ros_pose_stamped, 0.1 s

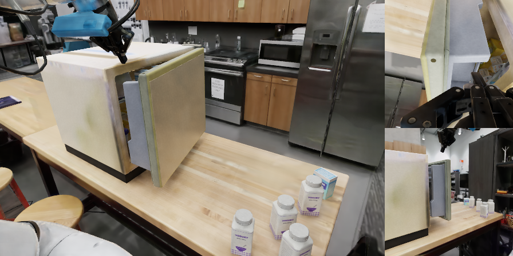R 409 196 494, 49 9 -87, -15 99 1, 0. Camera -130 -322 622, 78 44 -44, 47 -88 -4
pose: {position: {x: 0.4085, y: 0.1958, z: 0.4936}, orientation: {x: -0.071, y: 0.964, z: 0.025, w: 0.255}}
gripper: {position: 0.0003}

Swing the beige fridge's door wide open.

pose: {position: {x: 0.4619, y: 0.1965, z: 0.4769}, orientation: {x: -0.059, y: 0.964, z: 0.014, w: 0.258}}
gripper: {position: 0.0000}
